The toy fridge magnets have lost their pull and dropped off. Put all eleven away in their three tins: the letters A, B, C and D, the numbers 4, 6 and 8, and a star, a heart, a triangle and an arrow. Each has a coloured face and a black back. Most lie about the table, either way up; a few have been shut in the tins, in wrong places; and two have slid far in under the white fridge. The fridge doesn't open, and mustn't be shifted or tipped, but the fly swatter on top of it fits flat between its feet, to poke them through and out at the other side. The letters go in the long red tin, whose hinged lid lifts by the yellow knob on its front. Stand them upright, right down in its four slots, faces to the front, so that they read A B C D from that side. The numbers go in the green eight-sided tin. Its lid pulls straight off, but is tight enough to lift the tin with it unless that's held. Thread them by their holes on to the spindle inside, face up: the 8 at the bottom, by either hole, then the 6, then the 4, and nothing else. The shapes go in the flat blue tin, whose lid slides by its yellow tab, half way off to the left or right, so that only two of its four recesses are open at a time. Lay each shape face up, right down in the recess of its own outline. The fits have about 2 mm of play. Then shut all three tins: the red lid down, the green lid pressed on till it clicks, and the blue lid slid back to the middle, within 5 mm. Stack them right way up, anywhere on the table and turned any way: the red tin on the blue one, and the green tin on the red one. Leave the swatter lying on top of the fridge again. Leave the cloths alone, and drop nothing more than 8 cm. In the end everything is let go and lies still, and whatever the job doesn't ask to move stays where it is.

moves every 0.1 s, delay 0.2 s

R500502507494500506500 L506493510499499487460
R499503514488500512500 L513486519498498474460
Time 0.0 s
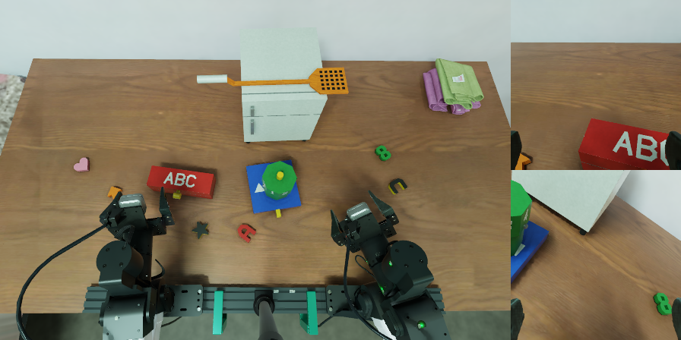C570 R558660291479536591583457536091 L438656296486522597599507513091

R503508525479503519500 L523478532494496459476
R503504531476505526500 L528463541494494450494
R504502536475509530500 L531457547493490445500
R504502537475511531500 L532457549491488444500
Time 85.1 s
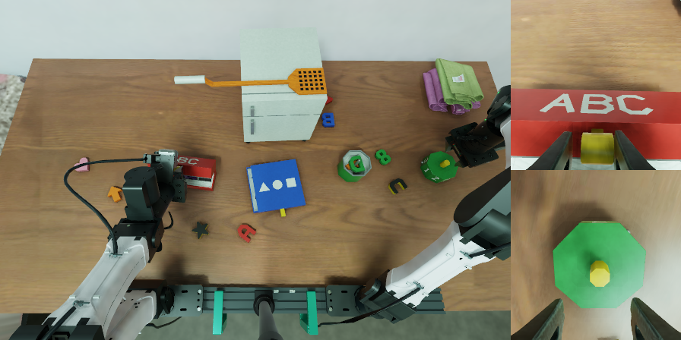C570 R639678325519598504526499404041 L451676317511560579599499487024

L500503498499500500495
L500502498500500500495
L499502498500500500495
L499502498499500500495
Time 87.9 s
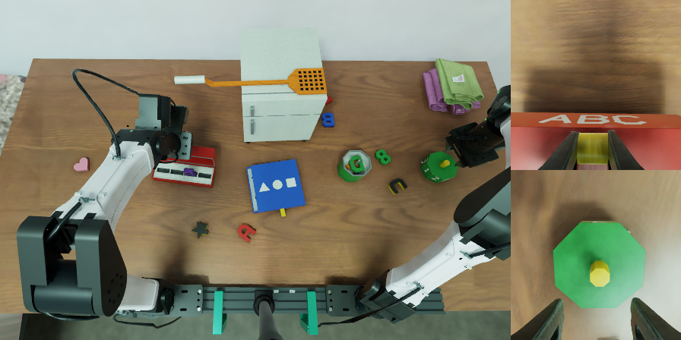C570 R639678325519598504526499404041 L453675335507590542599499486018

L501505501
L501505501
L501505501
L501505501
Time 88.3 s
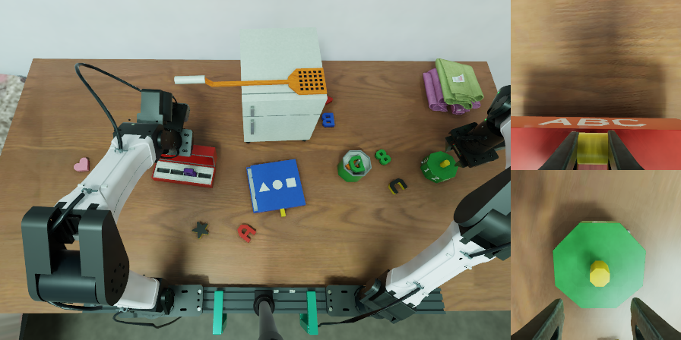C570 R639678325519598504526499404041 L454676336507591541599499486018

L501505500
L501504499
L501504498
L501503498
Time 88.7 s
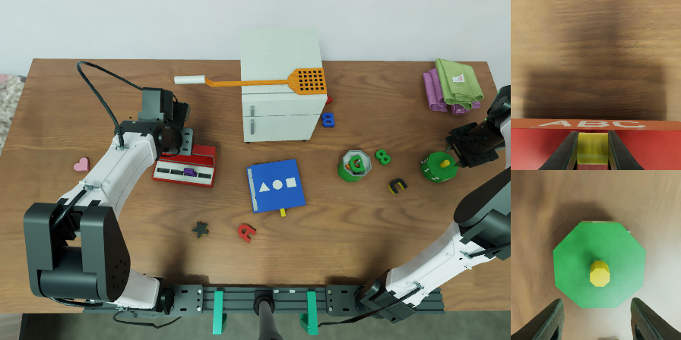C570 R639678325519598504526499404041 L454676337506591540599499486018

L501503498
L500503498
L500502498
hold
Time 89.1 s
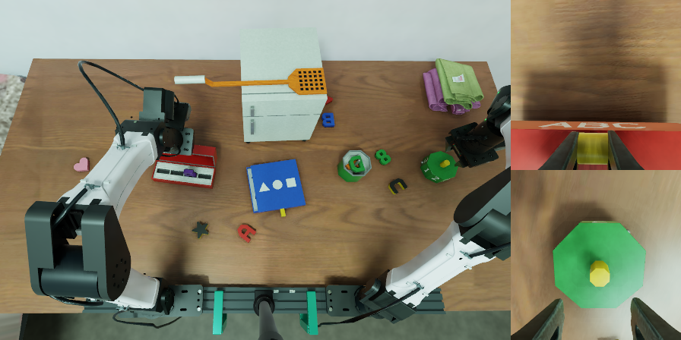C570 R639678325519598504526499404041 L454677337506592539599500486018

hold
hold
R485498500497488501500 L500500500500500500522
R470497500494477502500 L500500500500500500522
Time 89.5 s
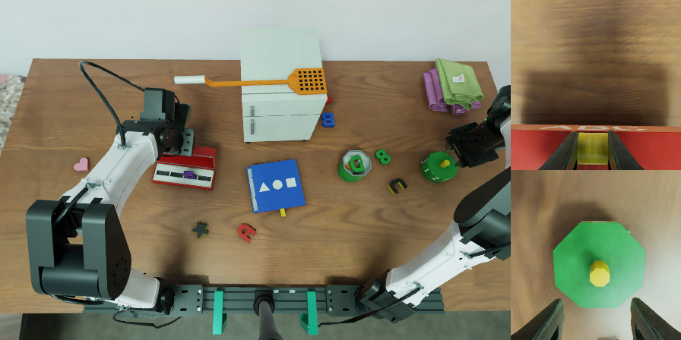C570 R639678325519598504527499404041 L454677336506592538599499486023

R450493500490462504500 L500498502502500500512
R433490505489451505500 L500495503
R425488508489445506500 L500492505504500499500
R426488507490444506500 L500490505504500499500
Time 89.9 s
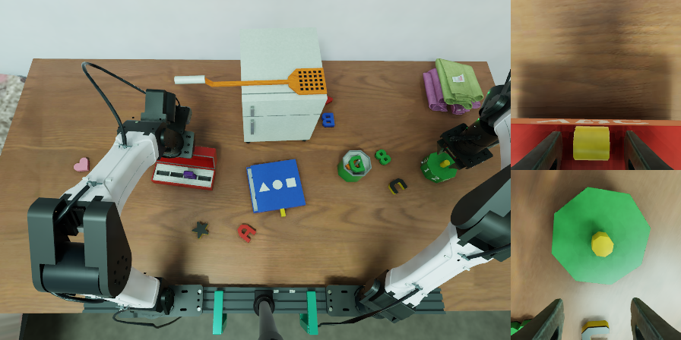C570 R627676323514599499551492415041 L454679335506593536599499486039

R428491505490445506500 L500483502504500499500
R428492504489445507500 L499476499504500499500
R427493502488445508500 L499466495503500500500
R427491505490445508500 L499457493504500499500
